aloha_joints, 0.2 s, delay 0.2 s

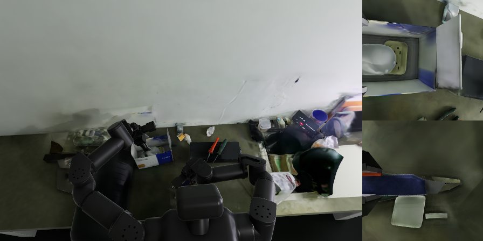R joints -65 -25 94 -119 27 56 85, 318 -1 53, -2 1 -100, 78 63 -1, 29. L joints -101 56 -104 -95 40 41 -57, 510 242 180, 7 -35 -93, -98 -19 0, 79. Camera -102 43 1290, 57 -1 -82, -5 -100 -2
[-1.757, 0.976, -1.815, -1.665, 0.693, 0.708, -0.998, 0.74, -1.126, -0.441, 1.648, -2.081, 0.472, 0.984, 1.486, 0.27]

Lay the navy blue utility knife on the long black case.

[-1.757, 0.976, -1.815, -1.665, 0.693, 0.708, -0.998, 0.74, -1.198, -0.445, 1.651, -2.132, 0.420, 1.026, 1.497, 0.00]
